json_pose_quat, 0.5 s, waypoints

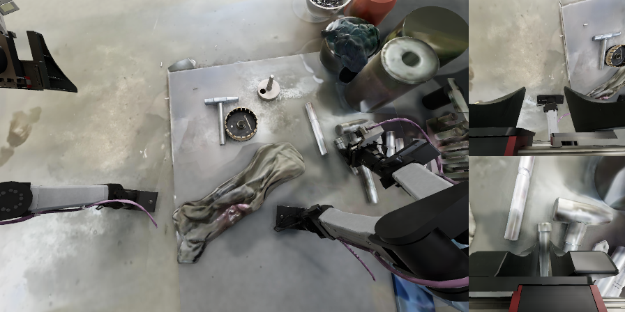R 268 -465 23, 68 32 -66, 49 -87 9, 22. L 273 373 318, 46 -1 -89, 1 -100 2, 87. Camera 72 -93 654, 20 6 -98, 10 -99 -4
{"right": {"position": [0.268, -0.465, 0.023], "rotation": [0.066, -0.877, -0.251, -0.405], "gripper": 0.022}, "left": {"position": [0.273, 0.373, 0.318], "rotation": [0.006, 0.971, 0.007, 0.237], "gripper": 0.087}}

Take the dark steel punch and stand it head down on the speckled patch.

{"right": {"position": [0.265, -0.453, 0.094], "rotation": [0.092, -0.884, -0.225, -0.399], "gripper": 0.000}, "left": {"position": [0.273, 0.373, 0.319], "rotation": [0.006, 0.971, 0.006, 0.238]}}
